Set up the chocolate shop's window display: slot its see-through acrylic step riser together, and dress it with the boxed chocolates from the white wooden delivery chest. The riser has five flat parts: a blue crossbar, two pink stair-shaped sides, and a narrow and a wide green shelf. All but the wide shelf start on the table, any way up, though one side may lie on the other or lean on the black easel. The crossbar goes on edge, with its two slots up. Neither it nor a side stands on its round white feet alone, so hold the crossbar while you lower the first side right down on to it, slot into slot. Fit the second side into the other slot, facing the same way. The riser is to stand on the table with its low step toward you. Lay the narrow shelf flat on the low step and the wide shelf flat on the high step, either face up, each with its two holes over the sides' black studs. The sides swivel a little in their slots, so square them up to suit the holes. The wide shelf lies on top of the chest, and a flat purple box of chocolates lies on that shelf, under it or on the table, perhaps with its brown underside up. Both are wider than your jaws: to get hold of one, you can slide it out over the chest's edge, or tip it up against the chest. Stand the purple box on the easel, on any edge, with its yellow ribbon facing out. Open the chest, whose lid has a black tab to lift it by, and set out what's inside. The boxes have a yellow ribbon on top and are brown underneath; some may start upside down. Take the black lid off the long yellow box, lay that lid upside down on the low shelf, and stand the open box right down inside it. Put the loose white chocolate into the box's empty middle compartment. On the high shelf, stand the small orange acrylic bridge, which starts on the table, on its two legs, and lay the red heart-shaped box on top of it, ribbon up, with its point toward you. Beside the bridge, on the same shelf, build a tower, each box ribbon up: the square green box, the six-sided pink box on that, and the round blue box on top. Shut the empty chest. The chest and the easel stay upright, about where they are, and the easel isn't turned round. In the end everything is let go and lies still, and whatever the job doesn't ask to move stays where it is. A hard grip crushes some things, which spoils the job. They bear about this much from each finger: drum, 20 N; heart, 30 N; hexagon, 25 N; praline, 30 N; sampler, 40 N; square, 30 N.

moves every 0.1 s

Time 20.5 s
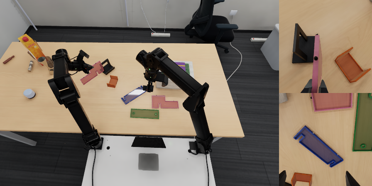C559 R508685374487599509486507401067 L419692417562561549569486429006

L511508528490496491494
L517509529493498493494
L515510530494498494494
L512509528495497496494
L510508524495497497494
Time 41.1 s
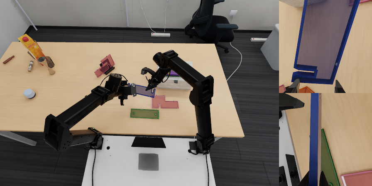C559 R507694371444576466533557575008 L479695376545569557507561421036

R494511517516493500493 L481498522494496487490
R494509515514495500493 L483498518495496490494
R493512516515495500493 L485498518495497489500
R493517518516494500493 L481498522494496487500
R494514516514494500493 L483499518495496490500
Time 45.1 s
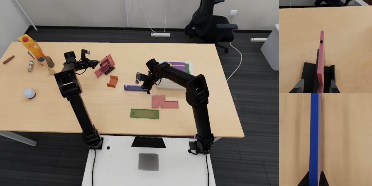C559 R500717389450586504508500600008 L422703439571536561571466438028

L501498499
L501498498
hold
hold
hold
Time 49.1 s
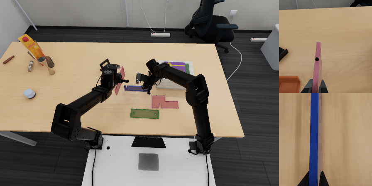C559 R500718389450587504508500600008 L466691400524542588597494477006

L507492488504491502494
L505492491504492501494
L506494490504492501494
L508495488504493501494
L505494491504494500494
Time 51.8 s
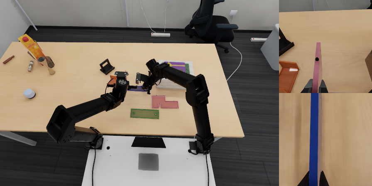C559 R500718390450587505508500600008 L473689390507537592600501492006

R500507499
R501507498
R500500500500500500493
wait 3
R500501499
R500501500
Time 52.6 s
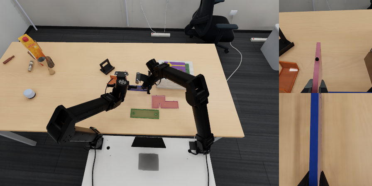C559 R500718390449586505508499600008 L473689390507537592600501492006

R500502500499500499493
hold
R500502499499500498493
R500502499
R501502499
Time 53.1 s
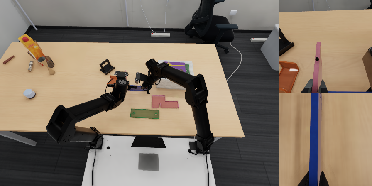C559 R499718390450587504508500600008 L473689390507537592600501492006

R501502499
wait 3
L499500501
L499501503501500499494
L499501504
L499502504
L500506502
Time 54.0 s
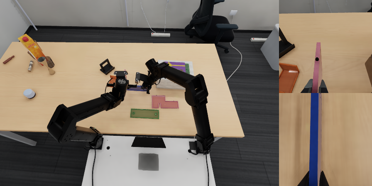C559 R499718390450587504508500600008 L472689391506536593600499494006

L501509500
L501511500
L500511500
L500508500
L501508499
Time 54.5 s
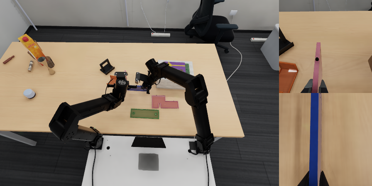C559 R499718390450587504508500600008 L472692392506536593600499494006

L501510499
L501512498
L500511498
L500510499
L500511499
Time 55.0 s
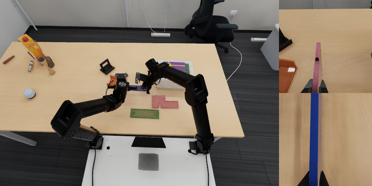C559 R499718390451587504508500600008 L472696392507536593600499493006

L500509499
L500509499
L500509499
L499511499
L499511499
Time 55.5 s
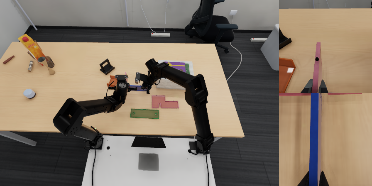C559 R499718390451587504508500600008 L472698392507534594600498494006

L500513498
L500516497498502502494
L500500500500500500494
L500500500500500500494
L500503499
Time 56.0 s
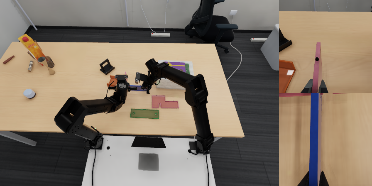C559 R499718390451587504508500600008 L472698393506532595600498495006

L500502499
L500502499
L500501497498501501494
L500499495498502501494
L501498494497503502494
L501498494497503502494
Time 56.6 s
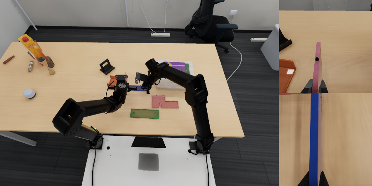C559 R499718390451587504508500600008 L472697392507534594600498493006

L501503495497502502494
L501506495497502502494
L501508497498502501494
L500510498
L501511498
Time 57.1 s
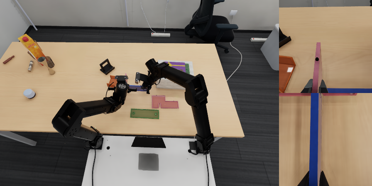C559 R499718390451587504508500600008 L472699391508536593600499492006

L501510499
L500509499
L500509499
L500508499
L500508499
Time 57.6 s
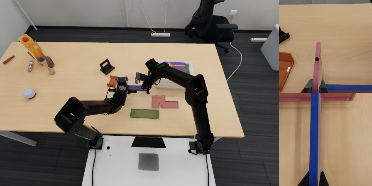C559 R499718390451587504508500600008 L472703391508536593600499492006

L501509499
L501510499
L500509499
L500509499
L500509499
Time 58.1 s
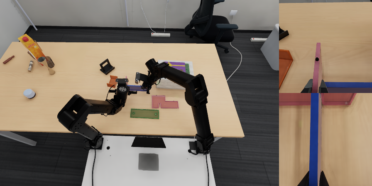C559 R499718390451587504508500600008 L472705391508535593600499492006

L500508499
L500507498
L500507498
L500507498497501501494
L500507497497501501494
L500508497497501501494
L500507498497501501494
L500507498
L500506498
L500500500500500500494
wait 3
R499500500499500500519 L500501500500500500518
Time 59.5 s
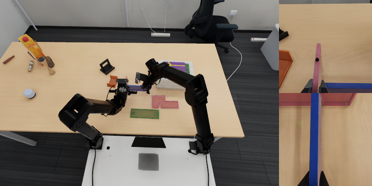C559 R500718390451587504508500600010 L472706391508534594600499492008

R500500500499500500519 L500501500500500500518
R499499501500500501513 L500500500500500500513
R497493505502500503500 L500498500
R503483505502501503500 L499496494
R510474503 L499494488
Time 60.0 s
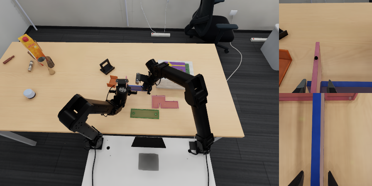C559 R501718390452588503509501600025 L473705390509534593600498491022

R517467499501503502500 L499493483
R521465495501505502500 L499494482499500501500
R522467492500506502500 L499494481499501502500
R526473491500510502500 L507492484496505505540
R530478489500513502500 L515489487494508508540
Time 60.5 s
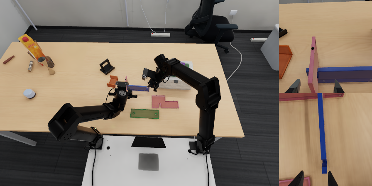C559 R512704386451587509518500598025 L475701382512537592599500486046

R521485494501511501500 L513493492495507506535
R519488496502511502500 L517498493493510508518
R523492493501513502500 L524499493491514510508
R529490492501515502500 L530500492491517511500
R529488494503516502500 L530506491490517512500
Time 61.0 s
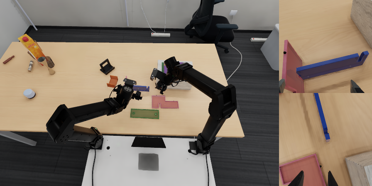C559 R524699381453586519536499593025 L485699379524549584594510467073

R529489493503516502500 L530508490490517513500
R529489492502516503500 L530506491490517512500
R529489493502516503500 L529506491490518512500
R529489492502516502500 L529507491490518512500
R530490492502515502500 L529507490490518512500
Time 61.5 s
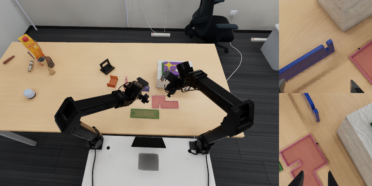C559 R538694375457584533557497582025 L499701375534566566579518441073

R530490492502515502500 L529508490490518512500
R530491492502516502500 L528508490491518512500
R530492491501516502500 L528508489491518512500
R531493490501516502500 L528508489490517512500
R531494489501516502500 L527508489490518512500
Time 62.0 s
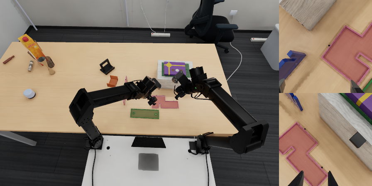C559 R552690369464582545575496566025 L513704371537581545556520420073

R531494489501516501500 L526508489490518512500
R531494490500515501500 L526508488490518512500
R532494489500515502500 L527508488490518512500
R532494489501515502500 L526509488490518512500
R531494488501515502500 L525509487490518512500
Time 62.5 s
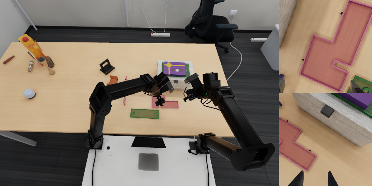C559 R567687363474580554588497547025 L528708368530592524529515406073

R530494489501515502500 L524510487490518512500
R531495488500516502500 L524510487489518512500
R531496488500515502500 L523510487489518512500
R530496488500515502500 L518509487490516511500
R527496488501513502500 L513507487492514510500
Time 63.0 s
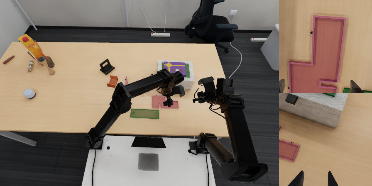C559 R582684357488579561597497523025 L541712365518598504503504400073

R516498493501508502500 L505503489494509507500
R514498494500507502500 L498501492496505504500
R515498494500507502500 L496499495498502502500
R515497494501507502500 L498499497
R511496496501505502500 L498499497
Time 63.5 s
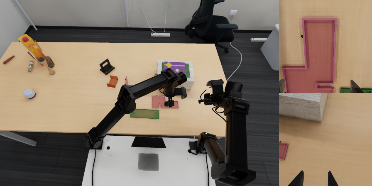C559 R590683353495578562599499510025 L541713363514599500498500400073

R508497497501503501500 L498499497
R507497498501503501500 L499499498
R506496499502503501500 L499499498
R506497499501503501500
R506497499501502501500
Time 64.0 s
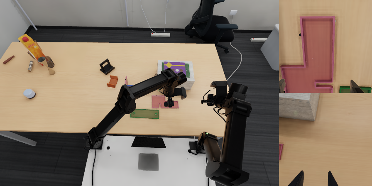C559 R594683351498578563600499503025 L541713363513599499497500400073

R507497499501502501500
R504497500
R500497501
R499497502
R499497502
R499497502
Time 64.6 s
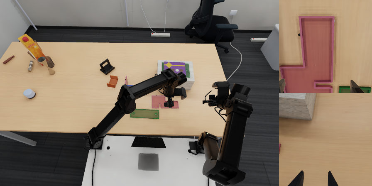C559 R595683350499578563600500502025 L541713363513599499497499400073

R499497502
R500498502
hold
hold
hold
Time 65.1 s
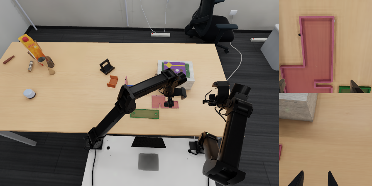C559 R595682351498577564600500502025 L541713363513599499497500400073

hold
L503508501
L506516502
L507522502
L506525502500500500500
L505523501
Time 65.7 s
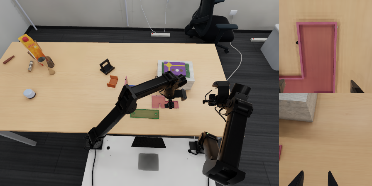C559 R595682351499577564600500502025 L543719363514599500497500400073

L504516502
L503514501
L502514500
L501514500
L501514500
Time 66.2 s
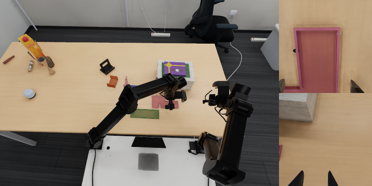C559 R595682351499577564600500502025 L544723363515599500497501400073

L501514500
L501514500
L501512500
L501509500
L500506499
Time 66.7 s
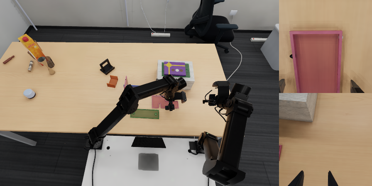C559 R595682351499577564600500502025 L545726364515599500497501400073

L500506499
L500505500
L499505500
L499504500
hold
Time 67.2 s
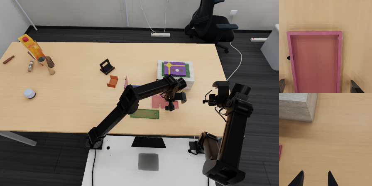C559 R595682351499577564600500502025 L545727363515599500497500400073

hold
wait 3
L500501500500499500460
L500501500500499500460
R496500501499499501500 L499501500500500500460
R492500502498498501500 L499501500500500500460
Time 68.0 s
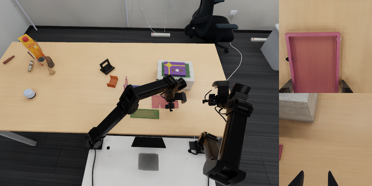C559 R594682352497577564600500504025 L545727363515599500497500400052

R483501504495496503500 L499499500500500500460
R477502505492495504500 L499496500500500500460
R472504506490494506500 L496485500501501500490
R471504506490494506500 L494473499503502499490
R470503506490494505500 L486467496508506496490
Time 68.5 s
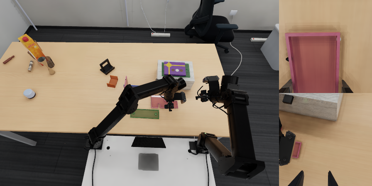C559 R581682356482583553598510517025 L542724362514599500496500400052

R471503506490494505500 L483464496513509492490
R471503506490494505500 L484467498516512489490
R470503505490494505500 L486471499518513487490
R469502505490493506500 L485473500518513487490
R469502505490493506500 L485471500519513487490
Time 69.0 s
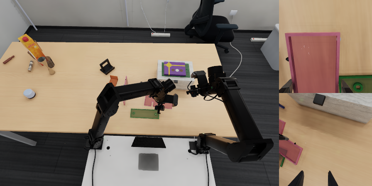C559 R567682361469587538594521527025 L531714358530594514479521404052

R468502505490492506500 L486471500519512487490
R468502505490492506500 L485471501519512487490
R468502505489492506500 L485471501519512487490
R468501504489492506500 L485470501519513487490
R468501503489492506500 L486470500519513487490
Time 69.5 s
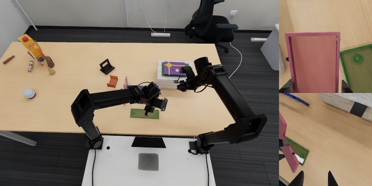C559 R551683366456588521587535536025 L520705356548583528468547418052

R468501503490491506500 L486470499519513487490
R468501503490491506500 L489471499517512488490
R468501503489491506500 L491473499515511489490
R469501503489491506500 L498479502511507492490
R469500502489491506500 L504485503506503495490
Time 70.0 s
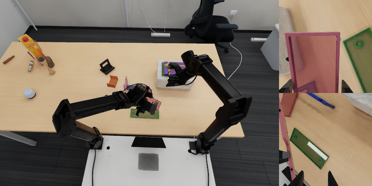C559 R536683371446584502577548542025 L513698354562571533463563432052

R469500502490491506500 L506488504504501496490
R468500501490490506500 L505489503503501496490
R469500502489490506500 L506489503503501496490
R471499501489491505500 L506489503503500496490
R482499497492494503500 L504491503503500497490
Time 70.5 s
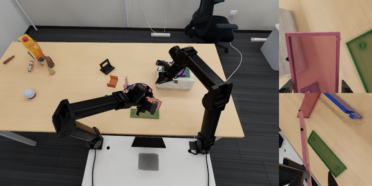C559 R522683375440578483566561544025 L514697354563570534464565434052

R485498496493494503500 L503493502
R485498497494494503500 L501496502
R485500497494495503500 L501498502
R488499496494496502500 L501498501
R492498496495497502500
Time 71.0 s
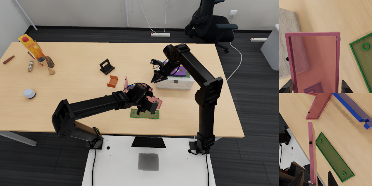C559 R515683377438574475560566545025 L515696355564568535464567434052

R494499495495497501505
R494499495496497501500
R493499495496497502500
R492498496496497502500
R492498496495497501500
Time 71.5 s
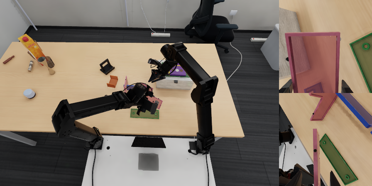C559 R512683378437572471557569545030 L515696355564568535465567435052

R495499495496498501500
R499499493496499500500
R500498494
R500498494
R500499495
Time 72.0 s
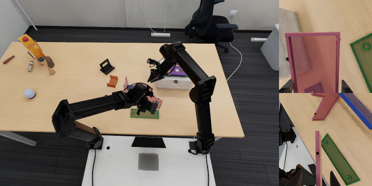C559 R511683378437571469556570544030 L515696355564568535465567435052

R500499495
R500499496
R500500497
hold
hold
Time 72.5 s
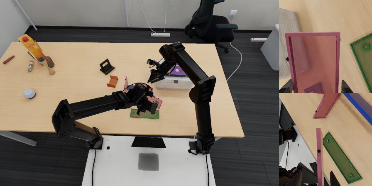C559 R511683377437570467556570543030 L515696355564568535465567435052

hold
hold
R494506498501499501500
R488512496
R483515496
R482515497501499501500
